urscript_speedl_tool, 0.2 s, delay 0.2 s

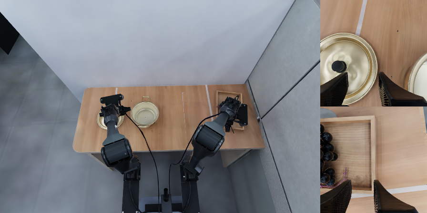R 345 940 436, 20 97 10, -17 14 -98, 31. L -267 935 497, -9 89 45, 98 -1 22, 43. Camera 1037, -2 87 49, 100 2 0

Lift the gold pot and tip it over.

speedl(in_tool([-0.017, -0.010, -0.023, 0.12, -0.10, 0.08]), a=5) # right
rq_move(167) # right
speedl(in_tool([-0.012, 0.055, -0.011, -0.14, 0.07, 0.21]), a=5) # left
rq_move(131) # left
